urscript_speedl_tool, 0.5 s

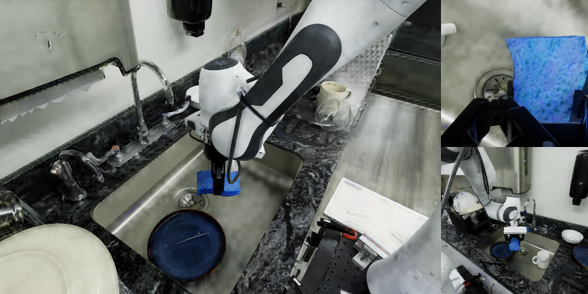R 21 545 480, 2 100 -1, 3 -1 -100, 60. Camera 693, 3 65 76, 100 -5 0

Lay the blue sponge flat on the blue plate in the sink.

speedl(in_tool([-0.072, 0.098, 0.083, 0.00, 0.00, 0.00]), a=5)
rq_move(197)
